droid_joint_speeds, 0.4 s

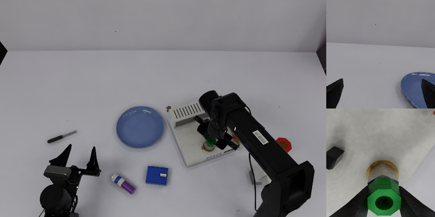R joints 24 102 90 -78 0 66, 295 -166 96, 0 0 -100, -66 -75 0, 32. L joints -2 1 0 1 4 -5, 240 282 133, 99 -11 0, -11 -99 9, 88. Camera -45 -5 877, 52 2 -85, 2 -100 -1

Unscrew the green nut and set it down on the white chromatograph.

[0.00, 0.02, 0.03, -0.02, 0.00, -1.90, 0.77, 0.00, 0.00, 0.00, 0.00, 0.00, 0.00, 0.00]
